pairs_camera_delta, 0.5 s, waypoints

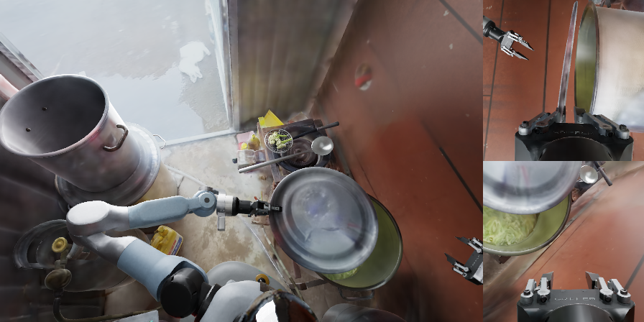R 572 232 644, 21 -5 98, 43 -89 -14, 50. L 158 178 853, 100 8 -3, -1 44 90, 14. Camera 1155, 0 -44 -90

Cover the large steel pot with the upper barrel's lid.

R: position x=+0 y=+0 z=+0 grip=+1 | L: position x=+24 y=+41 z=+6 rotation rx=-0.1 ry=+3.9 rz=+5.3 grip=-14
